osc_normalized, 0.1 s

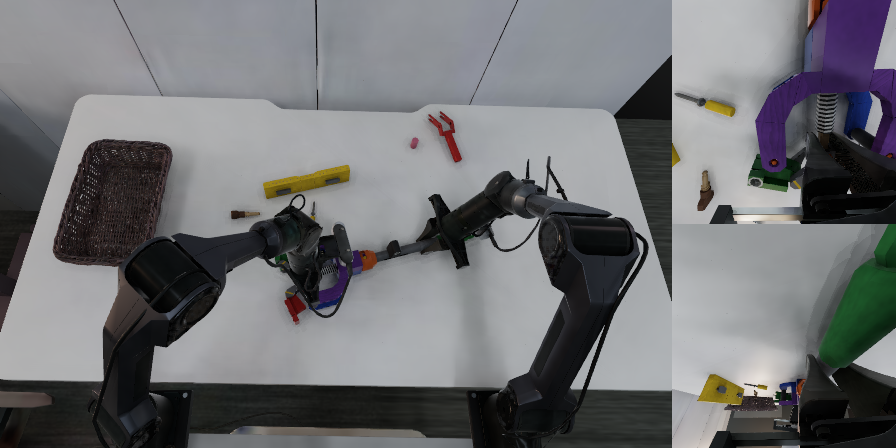R 337 -209 22, -12 51 -85, -96 -26 -2, 21. L 266 48 31, -2 -4 -100, -97 -25 3, 20. Camera -9 15 903, 41 -3 -91, -1 -100 3

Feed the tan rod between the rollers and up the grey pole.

[0.000, 0.000, 0.000, -0.001, -0.004, 0.004, 1.00, 0.001, -0.006, 0.000, 0.000, 0.000, 0.000, 1.00]
